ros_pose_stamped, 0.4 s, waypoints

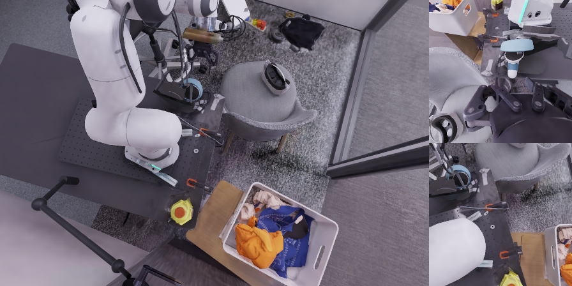R 62 378 210, 4 -63 -78, -100 -4 -2, 75. Camera 266 -134 1094, -7 24 -97, 96 26 0
pose: {position: {x: 0.0622, y: 0.3781, z: 0.2103}, orientation: {x: 0.679, y: -0.655, z: 0.247, w: 0.223}}
gripper: {position: 0.0750}

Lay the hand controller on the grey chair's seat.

pose: {position: {x: 0.0531, y: 0.3664, z: 0.2131}, orientation: {x: 0.673, y: -0.665, z: 0.233, w: 0.227}}
gripper: {position: 0.0748}
